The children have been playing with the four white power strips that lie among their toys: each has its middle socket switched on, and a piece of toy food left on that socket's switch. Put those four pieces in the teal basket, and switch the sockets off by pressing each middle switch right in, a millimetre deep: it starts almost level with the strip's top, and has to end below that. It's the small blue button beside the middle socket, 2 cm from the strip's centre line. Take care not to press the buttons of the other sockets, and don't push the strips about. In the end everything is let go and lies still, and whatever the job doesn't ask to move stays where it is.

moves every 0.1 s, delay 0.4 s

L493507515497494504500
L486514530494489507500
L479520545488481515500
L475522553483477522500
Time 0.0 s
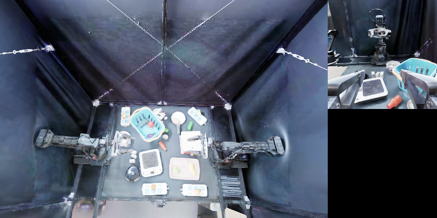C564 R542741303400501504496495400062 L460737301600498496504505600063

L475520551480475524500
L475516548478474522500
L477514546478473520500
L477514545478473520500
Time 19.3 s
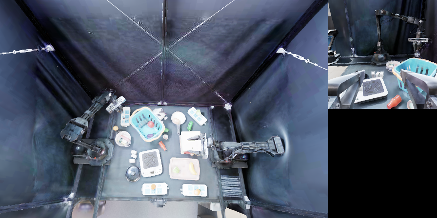C564 R542741303400501504496495400062 L428778381521597488437504422000

L493545497487473503500
L494541495492487502500
L495527495495496501500
L495516493496498501500
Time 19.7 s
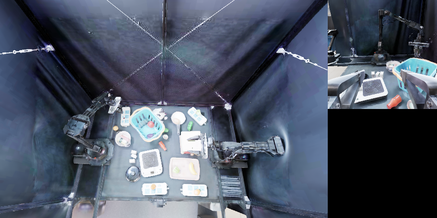C564 R542741303400501504496495400062 L424790385525595484486487402000

L495509493496499501500
L495508493496499501500
L495507493497499501500
L495507493497499501500
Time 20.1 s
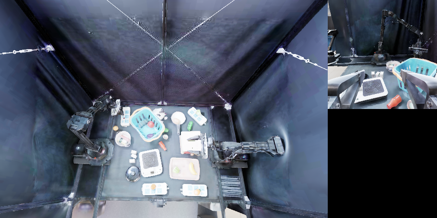C564 R542741303400501504496495400062 L423799386526595483496483402000

L496505495
L497503497
L498502498
L499501498
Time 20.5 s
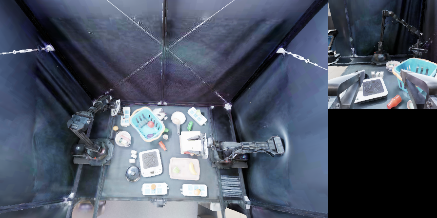C564 R542741303400501504496495400062 L423800385526595481497482402000

hold
hold
hold
hold
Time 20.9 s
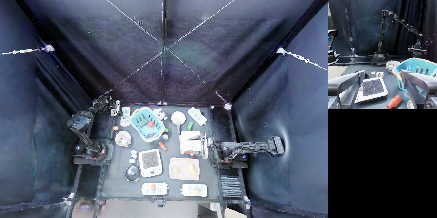C564 R542741303400501504496495400062 L422801384526595480497480402000

L501505500
L502508499
L502509499
L501506499
L502505499
L502504500
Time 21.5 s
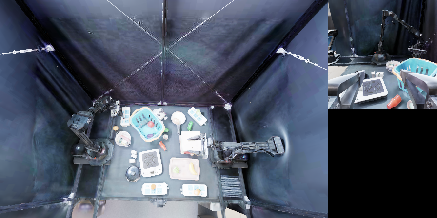C564 R542741303400501504496495400062 L422802384525595480498480402000

L502505500
L502504500
L502504500
L501505499
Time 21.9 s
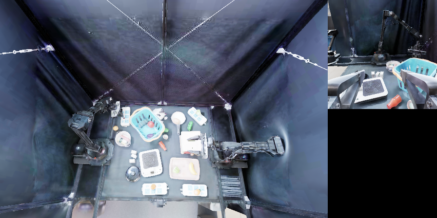C564 R542741303400501504496495400062 L422804384525595480499480402000

L501505498
L501506497
L500509496
L499510496
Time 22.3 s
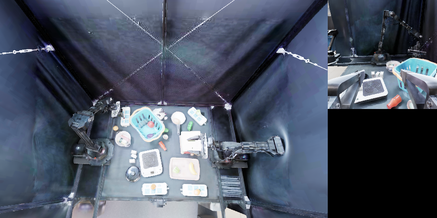C564 R542741303400501504496495400062 L422804384525595480499480402000

L499510495
L500509496
L500508496
L499508496
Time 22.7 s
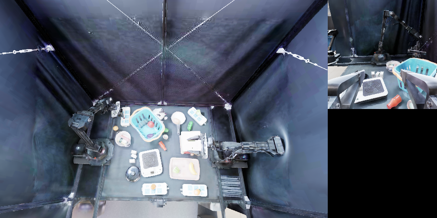C564 R542741303400501504496495400062 L422804385527595482499481402000

L499509496
L499509496
L500508496
L500508496
L500509496
L499509496
L499509496
L499509496
L500509496
L500490498
L499471500500503502500
L490469486506508507540
L484470478514513510540
L477483463517517515540
